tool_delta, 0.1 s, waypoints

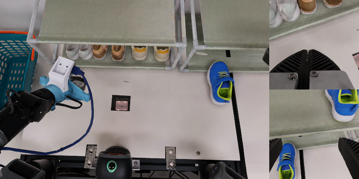R 415 441 228, 15 69 71, 99 -6 -14, 96. L -188 620 216, 22 81 55, 93 0 -37, 0. Camera 846, 0 96 29, 100 0 0

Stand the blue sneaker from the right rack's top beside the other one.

R521516494501496497501 L500501500499500501500
